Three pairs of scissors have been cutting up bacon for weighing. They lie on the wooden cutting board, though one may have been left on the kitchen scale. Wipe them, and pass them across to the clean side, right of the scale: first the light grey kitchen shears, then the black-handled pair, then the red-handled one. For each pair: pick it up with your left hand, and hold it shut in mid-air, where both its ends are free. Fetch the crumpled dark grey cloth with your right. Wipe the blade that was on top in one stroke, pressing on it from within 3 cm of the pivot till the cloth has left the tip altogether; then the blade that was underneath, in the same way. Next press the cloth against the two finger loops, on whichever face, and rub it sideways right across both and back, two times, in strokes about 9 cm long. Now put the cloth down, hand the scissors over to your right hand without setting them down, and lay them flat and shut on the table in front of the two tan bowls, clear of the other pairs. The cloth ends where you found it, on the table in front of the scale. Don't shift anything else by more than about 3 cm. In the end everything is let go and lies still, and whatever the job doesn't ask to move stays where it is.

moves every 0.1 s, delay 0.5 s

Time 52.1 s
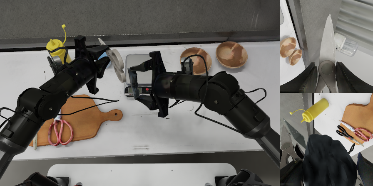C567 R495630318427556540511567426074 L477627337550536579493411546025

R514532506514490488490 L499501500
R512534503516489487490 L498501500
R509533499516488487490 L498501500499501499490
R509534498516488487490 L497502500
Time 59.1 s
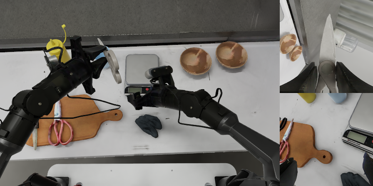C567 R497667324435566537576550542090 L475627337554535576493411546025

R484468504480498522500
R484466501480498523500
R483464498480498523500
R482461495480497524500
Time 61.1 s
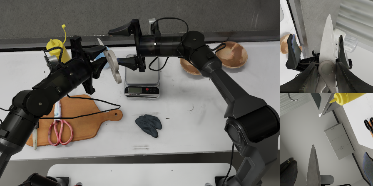C567 R477637349403517516509589455090 L475627337554535576493411546025

R495466475500491511500
R496466475500491511500
R496466475500490511500
R496466475500490511500
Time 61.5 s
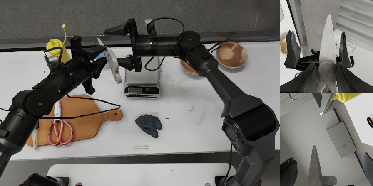C567 R475636349402516515507588453090 L475627337554535576493411546025

R497469475501491509500
R498475479501492507500
R498484484501493505500
R499493490501495503500
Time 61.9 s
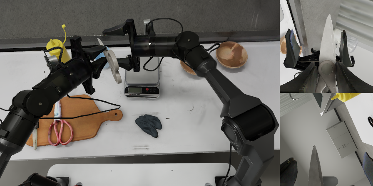C567 R474636349402515515506588453090 L475627337554535576493411546025

R500499495
hold
hold
R500502500
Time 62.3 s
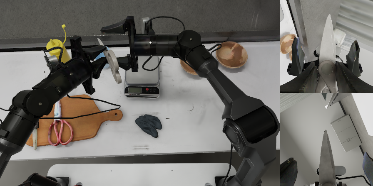C567 R473629345401508511502588453090 L475627337554535576493411546025

hold
hold
hold
hold
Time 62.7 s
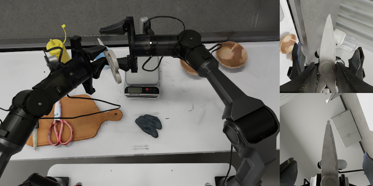C567 R473627343400506507502589454090 L475627337554535576493411546025

R500501500499500500460
R500501500499500500460
R500501500499500500460
R500501500500500500460
R500500500500500500460
R499500500500500500474
R500500500500500500477
R500500500500500500477
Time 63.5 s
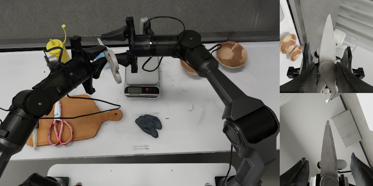C567 R473628343400506507502589454056 L475627337554535576493411546025

R500500500500500500477
hold
hold
hold
